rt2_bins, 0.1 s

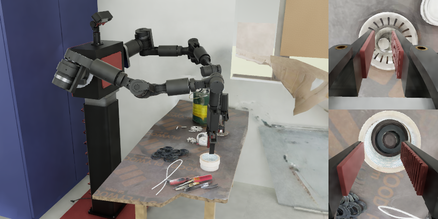R 634 -189 100, -4 11 -99, 40 -91 -11, 45. L 614 192 40, 12 -4 -99, -99 11 -12, 21. Camera 939 -1676 849, -32 88 -34, 94 34 0

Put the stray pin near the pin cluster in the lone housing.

0 128 128 128 128 128 128 118 129 129 131 128 128 128 192
